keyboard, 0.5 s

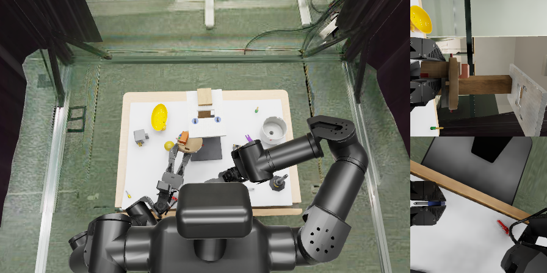R 68 1259 202, -21 96 -18, -43 8 90, 8. L -83 1189 383, 25 -7 97, 97 2 -25, 28. Camera 1334, 1 94 34, 100 -1 0

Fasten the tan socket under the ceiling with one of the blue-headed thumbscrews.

R> d4 w9 q20 j3 x8 L> x14
